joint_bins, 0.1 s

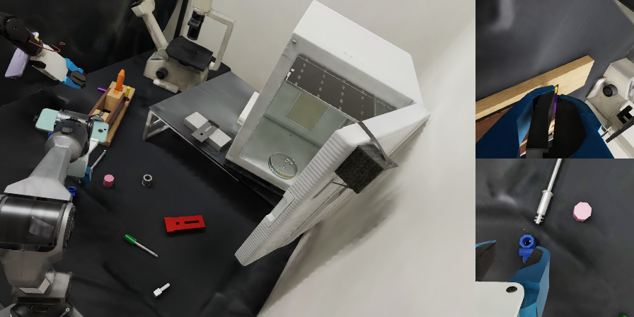R joints 40 77 -57 2 54 135, 239 -62 81, 27 21 -94, 61 -79 0, 49. L joints 6 104 -83 -14 38 35, 541 236 92, 67 -13 -73, 69 46 55, 0. Camera -174 -509 867, 74 13 -66, 47 -80 37

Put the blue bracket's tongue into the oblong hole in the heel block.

128 128 128 128 129 128 85 128 128 128 128 128 128 0
